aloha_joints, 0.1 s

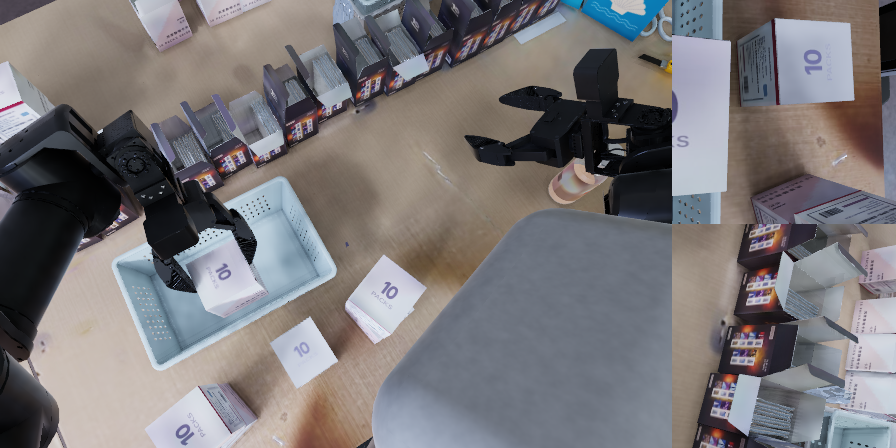R joints 20 -7 -28 -152 17 69 60, 371 -332 222, 77 24 -59, 28 -96 -2, 92. L joints -86 28 -108 -60 28 -61 -100, 366 149 189, -54 2 -84, 5 100 -1, 83. Camera 164 72 882, 25 -16 -95, -53 -85 0
[-1.502, 0.483, -1.891, -1.049, 0.497, -1.060, -1.741, 0.90, 0.341, -0.116, -0.487, -2.659, 0.301, 1.211, 1.056, 1.00]

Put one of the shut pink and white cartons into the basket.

[-1.454, 0.418, -1.940, -0.907, 0.457, -1.143, -1.686, 0.78, 0.341, -0.116, -0.487, -2.659, 0.301, 1.211, 1.056, 1.00]
